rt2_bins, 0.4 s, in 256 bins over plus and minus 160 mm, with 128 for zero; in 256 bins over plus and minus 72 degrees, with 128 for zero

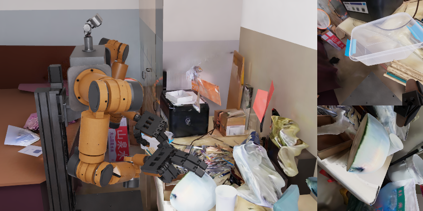R 329 -560 257, 77 -2 -64, 2 100 -1, 150, tips -94 -46 167, -184 -207 115, -160 -231 111, -37 -90 43, -19 -109 34. L 260 37 99, 10 38 -92, 99 -10 7, 75, tips -97 69 153, -120 146 154, -96 165 152, -37 91 42, -18 109 36. Camera 32 -1706 984, 13 93 -34, 99 -14 0

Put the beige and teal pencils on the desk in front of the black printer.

0 128 128 128 128 128 128 0 128 128 128 128 128 128 128 128 128 128 128 128 128 128 128 128 125 103 127 124 126 130 128 128 128 128 128 128 128 128 128 128 128 128 128 128 128
